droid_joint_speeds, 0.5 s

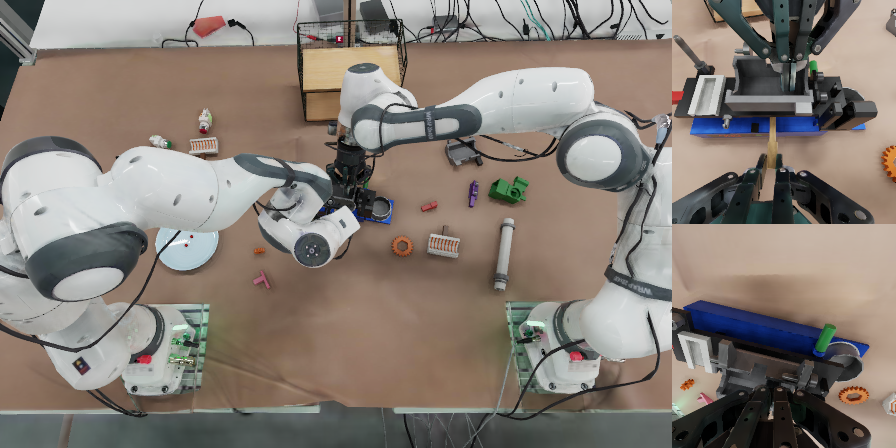R joints 13 54 45 -84 -15 114 55, 381 19 96, -41 9 -91, 1 -100 -10, 0. L joints -49 20 -11 -134 75 156 -116, 287 61 62, 46 -8 -89, -19 -98 -1, 12. Camera -57 34 1055, 33 2 -94, -1 -100 -2

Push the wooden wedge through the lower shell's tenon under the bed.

[0.00, 0.00, 0.00, 0.00, 0.00, 0.00, 0.00, 1.00, 0.00, 0.00, 0.00, 0.00, 0.00, 0.00, 0.00, 1.00]
